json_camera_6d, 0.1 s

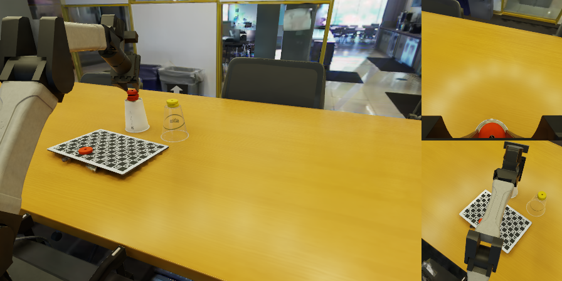R -272 -176 872, 5 17 98, 100 2 -5, 35. Camera 377, 0 -89 -45
{"arm": {"position": [-0.272, -0.176, 0.872], "rotation": [0.024, -0.986, 0.166, 0.999, 0.016, -0.049], "gripper": 0.035}}

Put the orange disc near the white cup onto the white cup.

{"arm": {"position": [-0.272, -0.176, 0.872], "rotation": [0.024, -0.986, 0.166, 0.999, 0.016, -0.049], "gripper": 0.034}}
